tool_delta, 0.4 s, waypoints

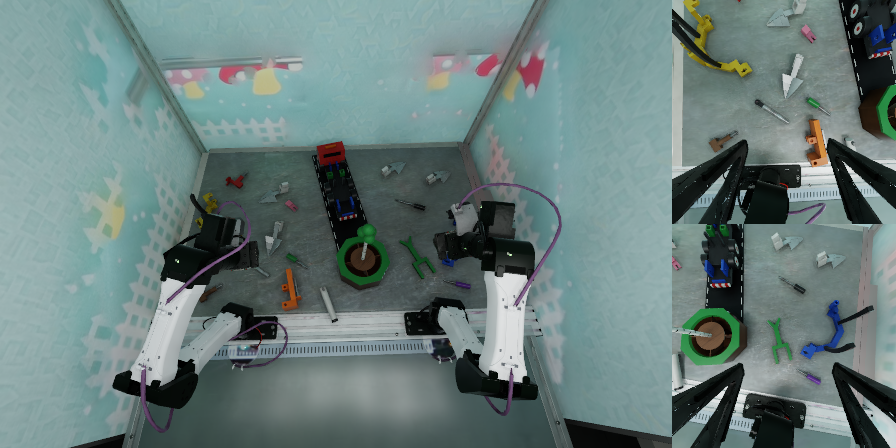R 304 699 333, -8 84 54, 98 -4 20, 89. L -270 733 307, 5 89 45, 100 -8 4, 79. Camera 953, -1 88 48, 100 1 0

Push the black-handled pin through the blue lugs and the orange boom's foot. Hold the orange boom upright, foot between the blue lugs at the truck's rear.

R551515531513498474493 L496546546499476488489
